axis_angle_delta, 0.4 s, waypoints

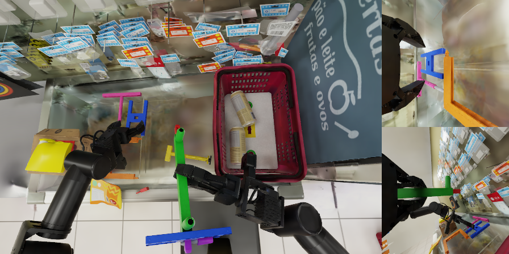R 302 93 359, 35 92 18, -34 31 -89, 29. L 541 378 45, 65 -3 -76, 6 100 1, 103. Camera 296 -6 882, 24 12 -96, -1 -99 -13

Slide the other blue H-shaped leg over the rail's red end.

right position: 0.0 0.0 0.0; rotation: 0.92 -0.30 0.25 0.1; gripper: 0.0
left position: 3.6 -0.4 -4.1; rotation: -0.75 0.66 -0.07 0.3; gripper: 10.3
